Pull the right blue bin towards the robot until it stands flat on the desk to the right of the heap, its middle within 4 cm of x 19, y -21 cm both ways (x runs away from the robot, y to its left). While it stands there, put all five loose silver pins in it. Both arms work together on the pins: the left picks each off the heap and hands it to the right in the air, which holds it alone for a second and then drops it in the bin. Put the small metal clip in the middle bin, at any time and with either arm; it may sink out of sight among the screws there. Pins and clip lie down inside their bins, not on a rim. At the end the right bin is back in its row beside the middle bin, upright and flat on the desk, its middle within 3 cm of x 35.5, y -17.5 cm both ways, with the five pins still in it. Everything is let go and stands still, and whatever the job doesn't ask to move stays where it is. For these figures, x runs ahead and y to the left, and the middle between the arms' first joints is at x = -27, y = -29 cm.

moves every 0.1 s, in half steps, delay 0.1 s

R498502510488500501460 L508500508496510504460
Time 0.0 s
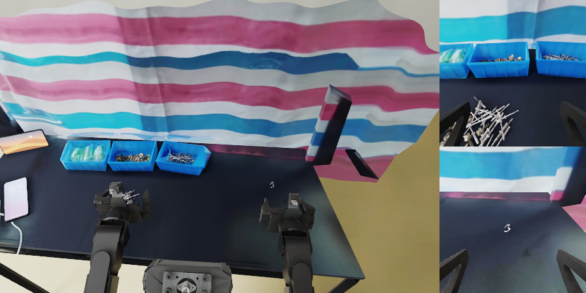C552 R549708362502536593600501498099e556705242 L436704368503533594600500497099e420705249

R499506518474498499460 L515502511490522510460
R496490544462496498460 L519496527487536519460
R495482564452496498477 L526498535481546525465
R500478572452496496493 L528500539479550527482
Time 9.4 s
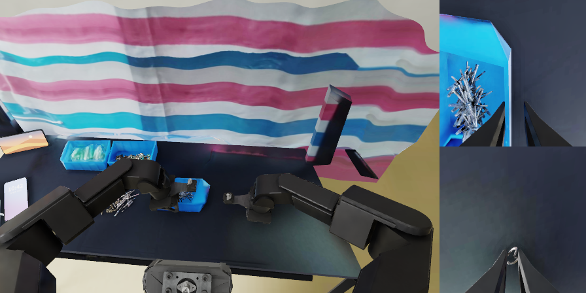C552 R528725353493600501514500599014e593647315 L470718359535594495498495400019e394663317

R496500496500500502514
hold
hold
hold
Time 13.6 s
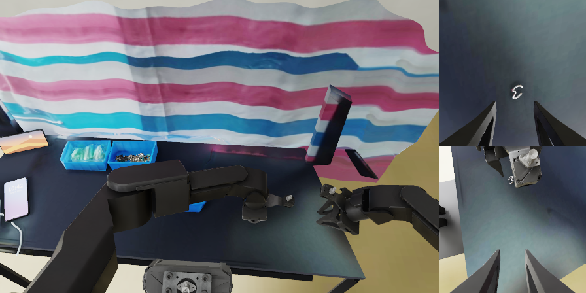C552 R568697342445581517530500595027e626625275 L528720355509600501495502400041e451648338

L500530494496494498500
L502524494
L500518494e506500500
L500516492e508498500
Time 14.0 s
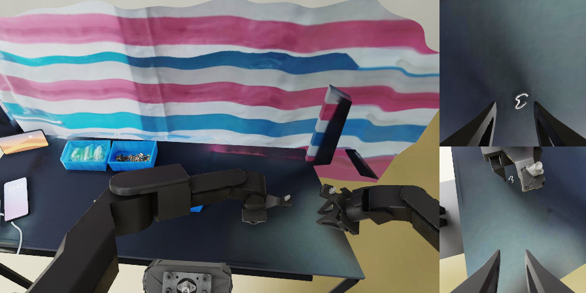C552 R568697342445581517530500595027e626625275 L528724355510599501498501400041e452650337

L498510492
L498508494
L498508496
L498508496
L498508494
L498506498
L498504498
L498504498
L500502494
L502500490
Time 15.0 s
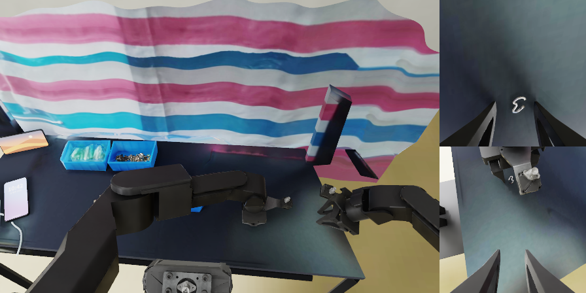C552 R568697342445581517530500595027e626625275 L528725355510600500498500400041e452649337

L502500490500500502460
L502502492500500500460
L502502492500502500474
L500502492498502500489
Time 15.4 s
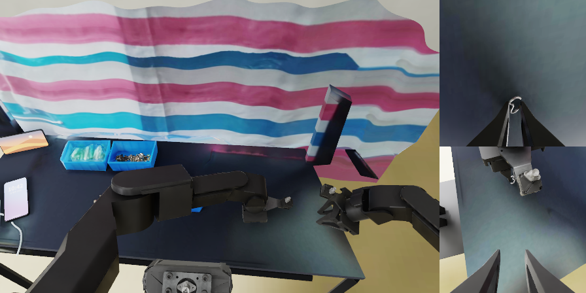C552 R568697342445581517530500595027e626625275 L528725355509600501499501400012e453649337

L502502492498502500489
L502500492500502500489
L502500492
L502500492
L500486496
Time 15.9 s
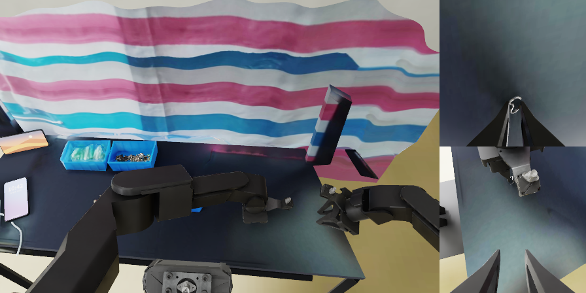C552 R568697342445581517530500595027e626625275 L529725354509600500498501400012e453649337

L500470498
L494452508500496496490
L483444517502494494490
L446434547506484492490
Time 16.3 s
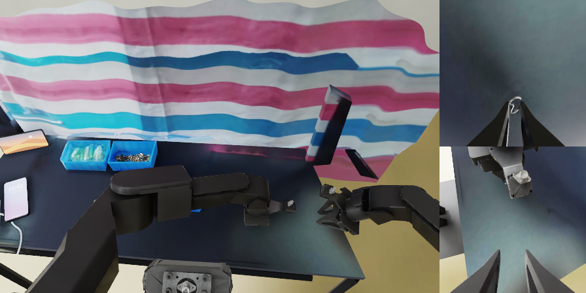C552 R568697342445581517530500595027e626625275 L528720352508600500498500400012e448648338

L421432558506476490490e401460519
L401434567507472488490e385458514
L395436571509472488490
L393456567507470486490
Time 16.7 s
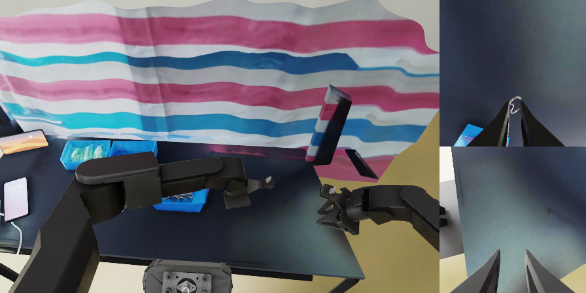C552 R568697342445581517530500595027e626625275 L510710363514599505517503401012e430643340

L387470570509466486490
L379482574509464486490
L377486574507466486490
L377494572505464488490
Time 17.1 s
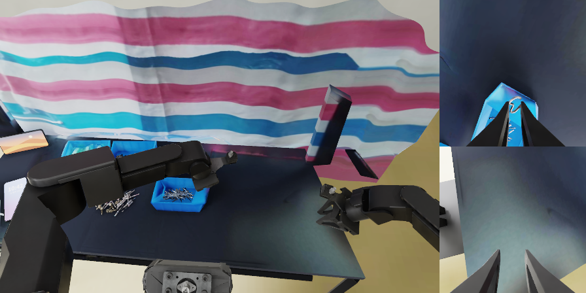C552 R568697342445581517530500595027e626625275 L488706377522596515539505408012e410641336

L375496574507462488490
L372496578507460488490
L364498579505460488490e432510459
L364498579505460488490e442512461
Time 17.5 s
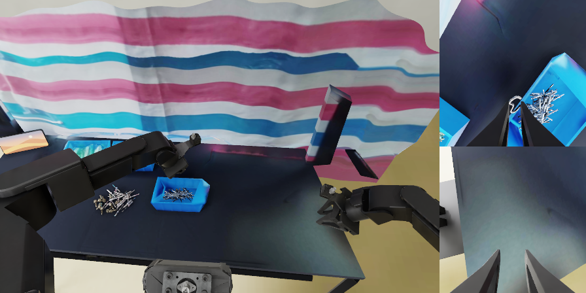C552 R568697342445581517530500595027e626625275 L466706389526593524559504419012e396641330

L364500581507458488490
L362498579508458490490
L362496577505460488490
L387508560504468492490
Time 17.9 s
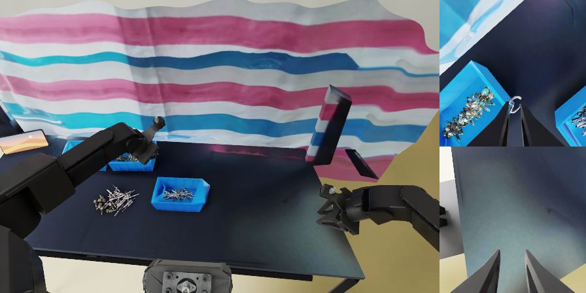C552 R568697342445581517530500595027e626625275 L444706403528589535576501435012e389642325

L408520547504472494490
L447532525502484496490
L467542512498490498490
L484536507e514524499
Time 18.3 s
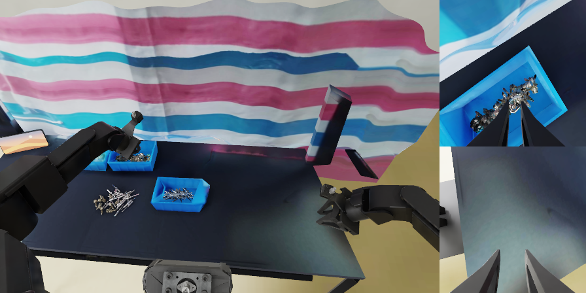C552 R568697342445581517530500595027e626625275 L432712409526588540583500444012e388643324

L498530506e516524501
L500516508
L494506510
L490498510
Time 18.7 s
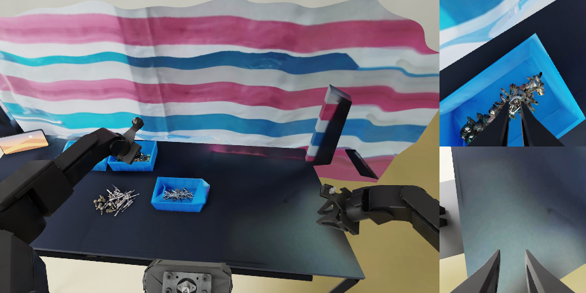C552 R568697342445581517530500595027e626625275 L432718408526588539583500445012e390646324

L494496508
L496494506
L496494506
L498496506
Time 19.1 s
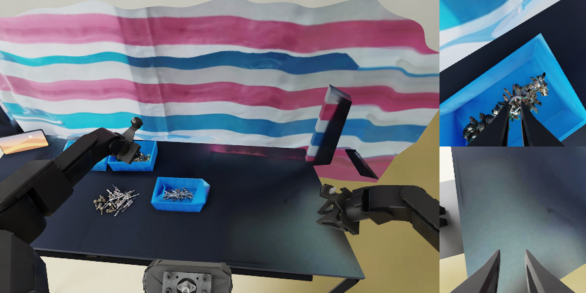C552 R568697342445581517530500595027e626625275 L432717409526588539584500445012e390646324

L498498504
hold
hold
hold
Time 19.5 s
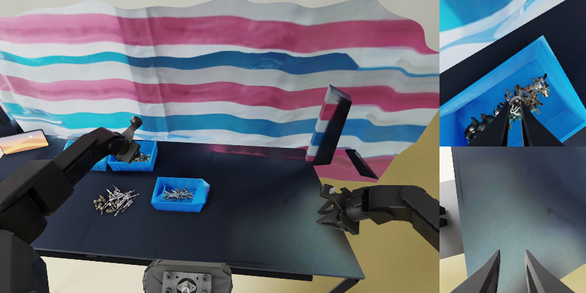C552 R568697342445581517530500595027e626625274 L432717409526588539584499445012e391646324

R476498499502502506500 L500498500502500500514
R452498498505504512500 L500498500502500500513
R411498486507500518500 L500500498500500500511
R381504476505500524500
R365502473505496528500 L500484496
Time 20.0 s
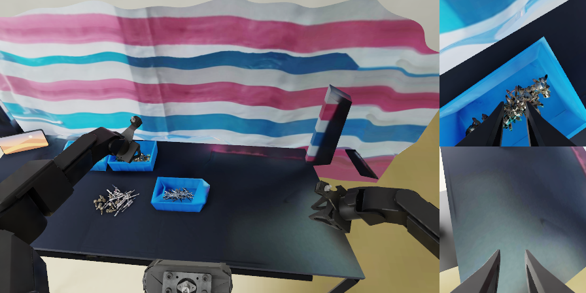C552 R559695344440575528538496592027e626627275 L432717410526588540584500446023e390646324

R353502475507494530500 L500468494
R355500477507496530500 L499438486
R358500471507496530500 L489418483
R363498473507496528500e469584524 L485436475496496500500
